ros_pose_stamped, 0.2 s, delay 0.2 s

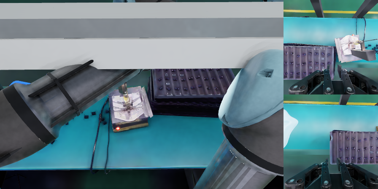R 637 -479 268, 0 0 -100, -1 100 0, 30. L 582 -124 269, 0 0 -100, -1 100 0, 29. Camera 74 -57 758, 59 -1 -81, -1 -100 0
right_pose: {position: {x: 0.6367, y: -0.4786, z: 0.2676}, orientation: {x: -0.005, y: 1.000, z: 0.002, w: 0.000}}
right_gripper: {position: 0.0296}
left_pose: {position: {x: 0.5823, y: -0.1241, z: 0.2690}, orientation: {x: -0.007, y: 1.000, z: 0.001, w: 0.000}}
left_gripper: {position: 0.0287}

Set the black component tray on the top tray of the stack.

right_pose: {position: {x: 0.6373, y: -0.4795, z: 0.2711}, orientation: {x: -0.006, y: 1.000, z: 0.001, w: 0.002}}
right_gripper: {position: 0.0292}
left_pose: {position: {x: 0.5822, y: -0.1240, z: 0.2714}, orientation: {x: -0.006, y: 1.000, z: 0.001, w: 0.000}}
left_gripper: {position: 0.0290}
